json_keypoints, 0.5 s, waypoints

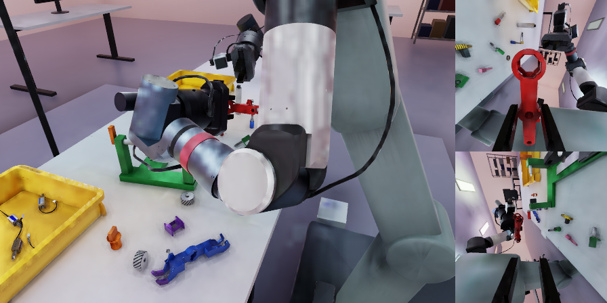R 237 -180 229, -15 94 -30, -5 -31 -95, 29. L 174 47 229, -22 -93 -30, 5 -32 95, 32. Camera -87 676 538, 33 -77 -54, -92 -39 -1
{"right": {"points": [255.0, -293.4, 264.7, 238.2, -172.7, 252.2, 235.5, -187.9, 205.6]}, "left": {"points": [201.1, 158.7, 264.9, 175.9, 39.1, 253.7, 173.1, 55.5, 204.6]}}

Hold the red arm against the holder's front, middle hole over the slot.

{"right": {"points": [249.5, -243.9, 238.3, 217.5, -128.4, 264.2, 209.8, -130.3, 214.8]}, "left": {"points": [237.3, 72.7, 235.6, 214.9, -45.1, 247.0, 211.8, -44.7, 227.3]}}
